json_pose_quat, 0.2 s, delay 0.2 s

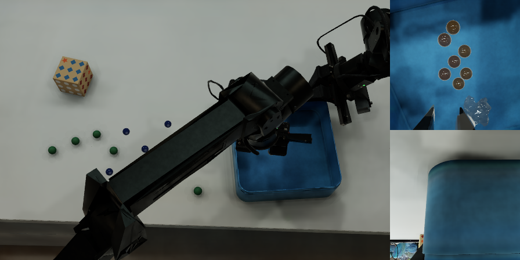R 458 -193 56, -5 66 -75, -100 -7 1, 3. L 354 -108 62, 15 -17 -97, -18 -97 15, 21. Camera 26 0 872, 40 3 -91, 2 -100 -2
{"right": {"position": [0.458, -0.193, 0.056], "rotation": [0.238, -0.683, 0.639, 0.262], "gripper": 0.003}, "left": {"position": [0.354, -0.108, 0.062], "rotation": [0.080, 0.990, -0.082, 0.080], "gripper": 0.021}}

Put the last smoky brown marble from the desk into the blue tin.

{"right": {"position": [0.459, -0.193, 0.056], "gripper": 0.000}, "left": {"position": [0.347, -0.052, 0.093], "rotation": [0.045, 0.995, -0.081, 0.043], "gripper": 0.020}}
